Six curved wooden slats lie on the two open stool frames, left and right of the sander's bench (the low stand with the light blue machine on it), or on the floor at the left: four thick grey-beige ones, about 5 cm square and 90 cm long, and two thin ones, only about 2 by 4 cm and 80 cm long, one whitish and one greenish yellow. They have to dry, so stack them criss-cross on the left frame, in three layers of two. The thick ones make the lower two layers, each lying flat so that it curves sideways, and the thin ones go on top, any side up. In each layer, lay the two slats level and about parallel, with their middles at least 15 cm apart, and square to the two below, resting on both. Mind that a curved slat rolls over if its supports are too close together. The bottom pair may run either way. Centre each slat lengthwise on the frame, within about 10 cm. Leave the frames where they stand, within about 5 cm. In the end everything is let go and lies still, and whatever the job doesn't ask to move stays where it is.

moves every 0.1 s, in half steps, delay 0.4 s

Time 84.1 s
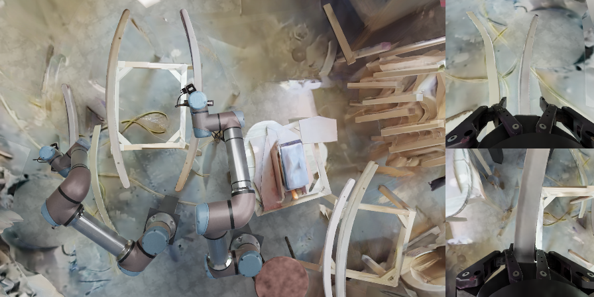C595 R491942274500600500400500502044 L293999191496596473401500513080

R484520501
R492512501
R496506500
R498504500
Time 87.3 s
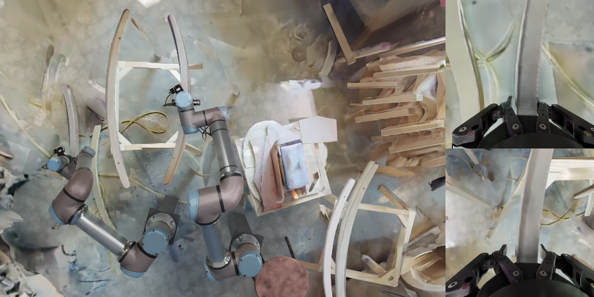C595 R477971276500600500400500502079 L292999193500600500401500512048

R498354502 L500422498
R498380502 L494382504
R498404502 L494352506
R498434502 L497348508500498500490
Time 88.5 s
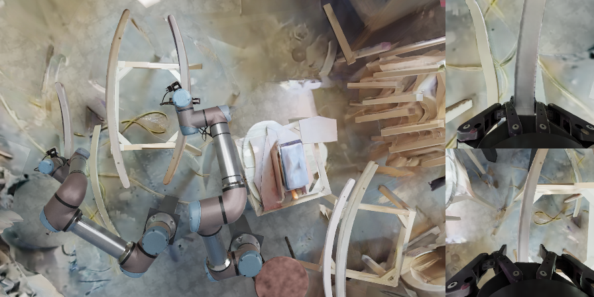C595 R477941276500600500400500502079 L293999194500600500401501511043

R498506498 L498490506
R500506500 L498494504
R500506500
R500506498
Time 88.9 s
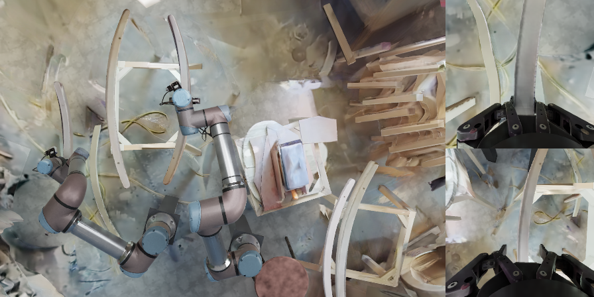C595 R477940277500600500400500502079 L293999194500600500401501511043

R500506498
R500504498
hold
hold
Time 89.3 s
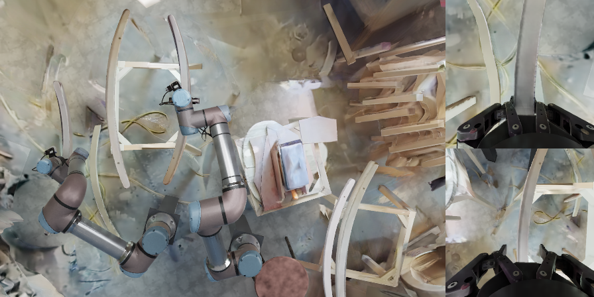C595 R477940277500600501400500502079 L293999195500600500401500511043

hold
hold
R509494491 L500488498500498500490
R519490483498502500500 L502474498
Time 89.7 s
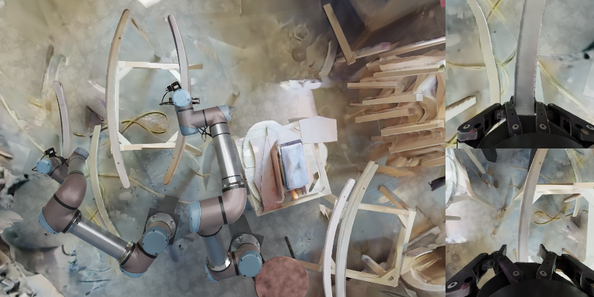C595 R477941276500600500400500502079 L293999195500600500401500511043

R543478461 L504436502500492500490
R566462443496502500500 L506398506500490500490
R596448413 L515352517500486500490
R620438389494502500500 L524316528500482500490
R641432368 L539292545500478500490
R654428355494502500500 L552280556500474500490
R662428348 L569278573500470500490
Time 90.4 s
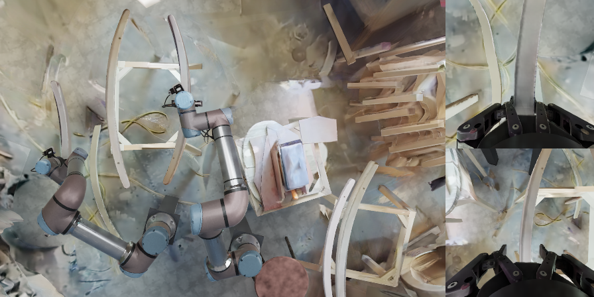C595 R481940272500600499400500503079 L293999195500600500400500508043

R665430344496502500500 L580282582500468500490
R667432342496502500500 L593290596500466500490
R669436340496502500500 L604298605500464500490
R671438337494502500500 L614308614500462500490
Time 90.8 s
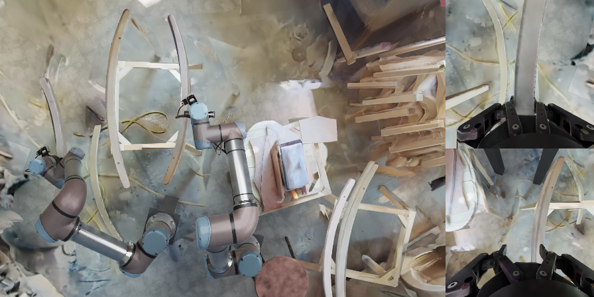C595 R497932257500600496400500503079 L297999200500600500400500500043

R671442337 L621318620502460500490
R671446337494502500500 L629328627502460500490
R673448337 L636338633502458502490
R673452337494502500500 L642348638500456502490
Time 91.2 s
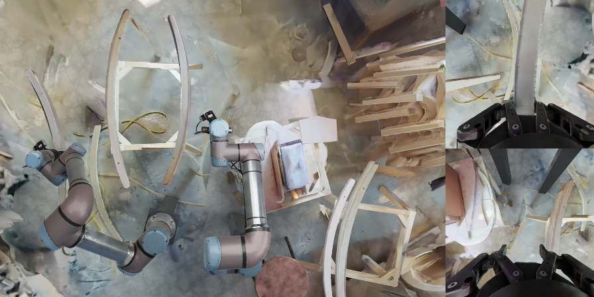C595 R517924238500600494400500504079 L307984211500600500401500486043

R673456335 L647358642500454500490
R673460335494502500500 L653368643500452500490
R673464335494502500500 L653374649500452500490
R675468335494502500500 L659386651500450500490
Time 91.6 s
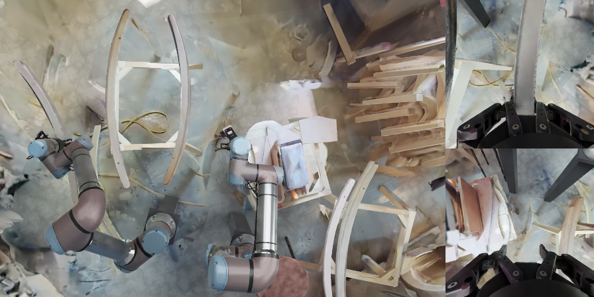C595 R538917219500600491400500505079 L322963226500600500405500469043

R675472335494502500500 L661394653500450502490
R675476335494504500500 L665406655500448502490
R675480335494504500500 L670414656502448502490
R677484335494504500500 L672426658502446502490
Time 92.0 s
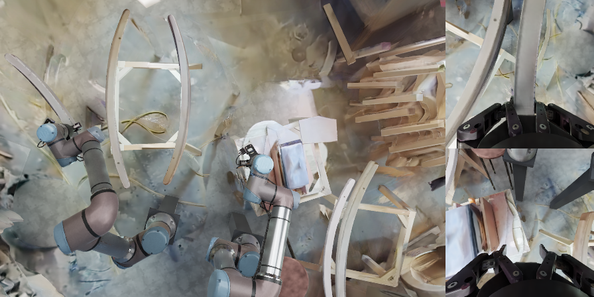C595 R559912199499599489400500505079 L340947244500600500413500451043

R677488335494502500500 L674436658502444502490
R677494337494502500500 L676448658502444500490
R677498337494502500500 L678464658500442500490
R679504337494504500500 L680476658500442500490
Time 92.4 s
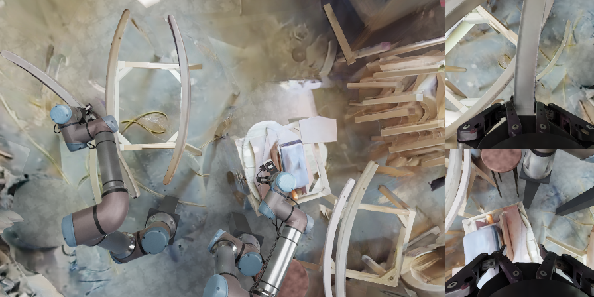C595 R580909180499599486400500507079 L359936263500600500425500434043

R679508337494504500500 L682488657500442500490
R679514337494504498500 L684504655500442500490
R679520337494504498500 L683516653500440500490
R679528339494504500500 L681532649500440500490
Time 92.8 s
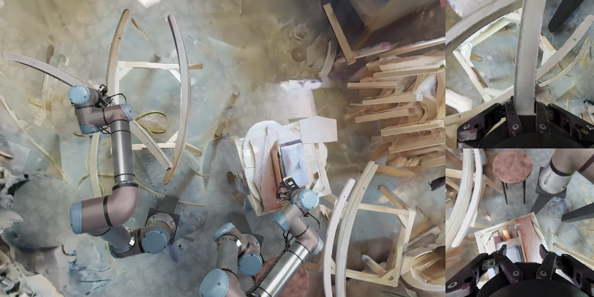C595 R602909161498599484400499508079 L380929282499600501443500418043

R681532339494504500500 L679546646500442500490
R681538341494504500500 L660558629500448500490
R683544343494504500500 L643568614500454502490
R681552345492504501500 L608566584500464502490
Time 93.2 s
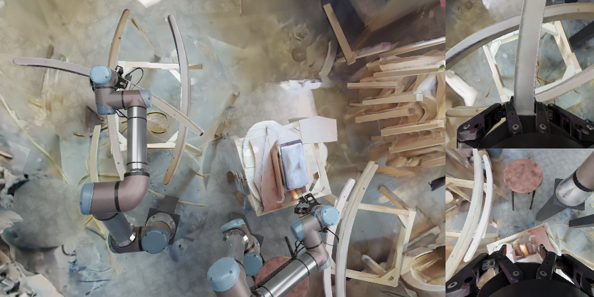C595 R624910142498598481400500509079 L402929301499600500465500406043

R681558345492504501500 L579562561500474502490
R680566347492504499500 L549544537500484500490
R678572349494504498500 L528528520500492500490
R674582353494504498500 L515514511
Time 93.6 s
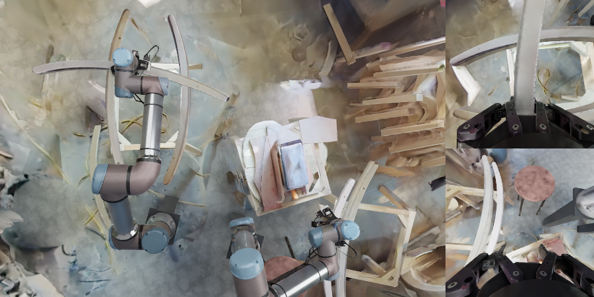C595 R645915123497598479401499511079 L421935317499600500487500401043

R670588357494504500500 L506506506
R651588375494502500500 L504502504
R634588390494502500500
R602576416
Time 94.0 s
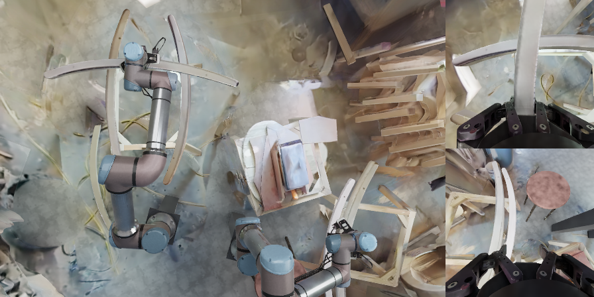C595 R667923105496597476401499513079 L428941323498600500495500400043

R576564438
R547544461
R528526476
R517512487
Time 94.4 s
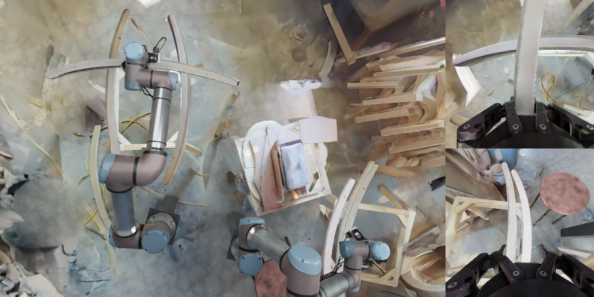C595 R686933090496596474401499514079 L429942323498600500495500400043

R509504491
R506500494
R504500496
hold
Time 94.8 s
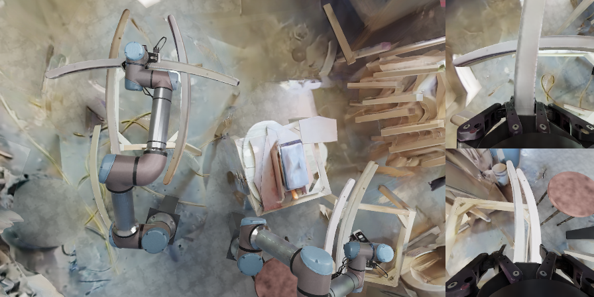C595 R692940085495596473401499514079 L429942323498600500495500400043

hold
hold
hold
hold
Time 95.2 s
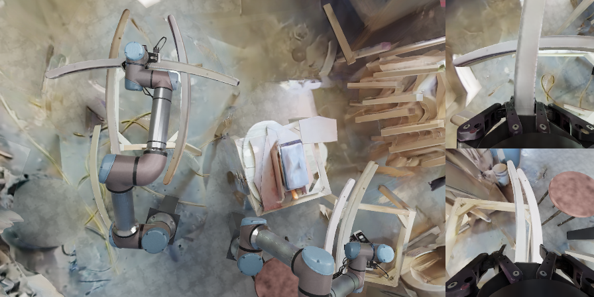C595 R693940084496596473401500514079 L429942323498600500495500400043

R498508502506502500491 L500510500
R498518504510502499491 L498522498
R498544506524502496491 L498548498
R497568508536502495490 L498574498
R497606508544502493500 L498586498
R497634510550502492500 L498588498
R497642508540502493500 L498576498
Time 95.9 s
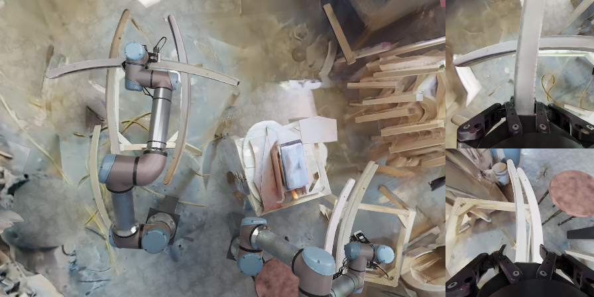C595 R693941084496597474401500515075 L429942324498600500495500400043

R498640506528502496500 L498566498
R498618504516502497500 L498546498
R498598502508500499500 L498530498
R496578502 L498520498498498500514
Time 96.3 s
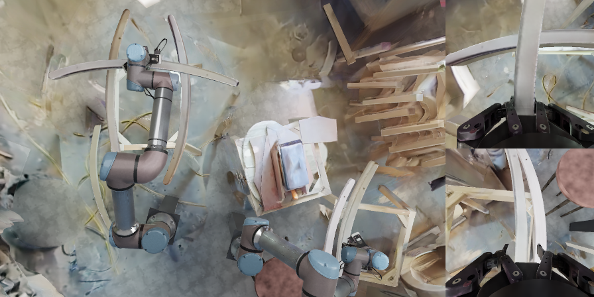C595 R693952084498600491401500515069 L429951324498600500495500400043

R496562502 L498514498498498500507
R496544502 L498510498498498500507
R498528502 L498504498500498500507
R498516502500500500460 L500498500500500500536
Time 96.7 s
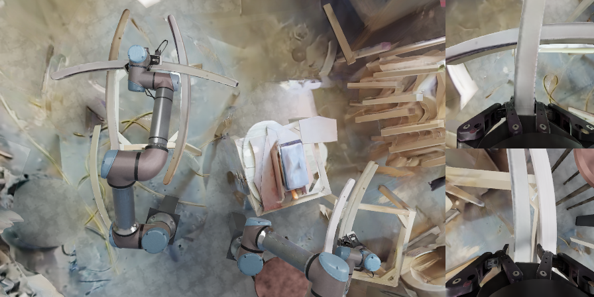C595 R693967085500600499401500516069 L429957324498600500495500400043

R498506502500500500460 L500498498500500500527
R498504502500500500460 L500488498500500500530
L500476498500500500530
R498502502500500500460 L500448498500500500518
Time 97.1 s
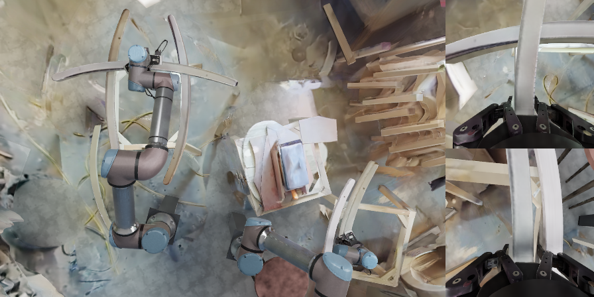C595 R693972085500600500401500516069 L429958324498600500496500400051

R496502502500500502460 L500420500
R492484503500500502460 L502384502
R494470502500500502460 L502358502
R494434502 L502352502
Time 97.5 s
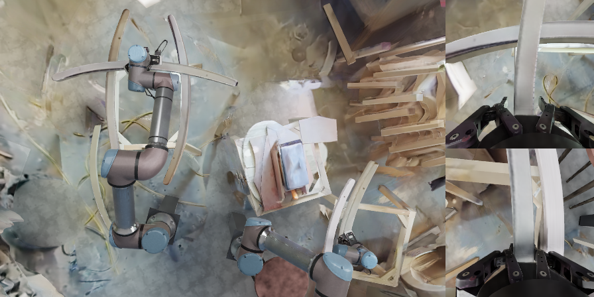C595 R693973085500600500401500516044 L429958323498600499496499400077

R500402500 L502354500
R491360513500498498490 L502380500
R480326524500494498490 L502402500
R457310547500488498490 L502434500
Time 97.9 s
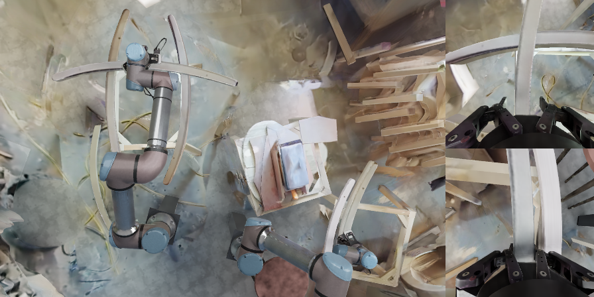C595 R692972085499600500401499516044 L429947323498600499497499400079

R433304567500482498490 L502456500
R419324574500480500490 L502474502
R413346576500478500490 L502482502
R424382564500480500490 L502488502
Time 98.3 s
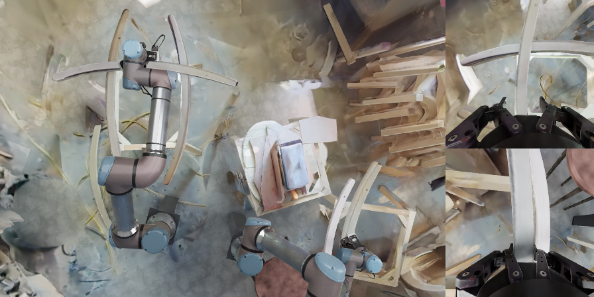C595 R691957086499600500401499515044 L429933323498600499497499400079

R438412553500484498490 L502490502
R458444535500488498490 L500494500
R475466522500494498490
R487480511
